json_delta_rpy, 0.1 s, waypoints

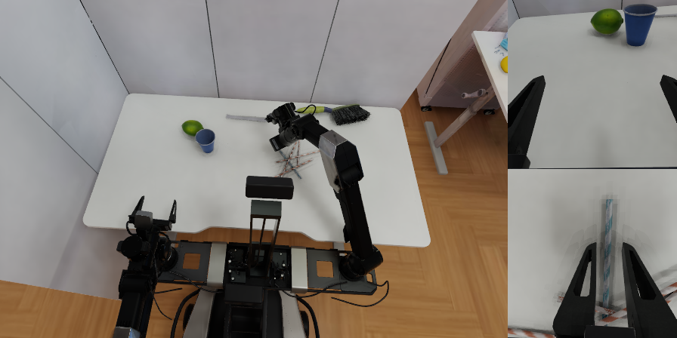R 419 -56 36, 34 23 -91, 56 -83 0, 22. L 125 324 111, 100 -3 -6, -3 -100 -7, 97. Camera -191 24 949, 47 1 -88, 5 -100 2

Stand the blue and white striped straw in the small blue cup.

{"right": {"position": {"x": 3.6, "y": 2.5, "z": -12.0}, "rotation": {"roll": 0.6, "pitch": 0.1, "yaw": 0.0}, "grip": 0.24}}
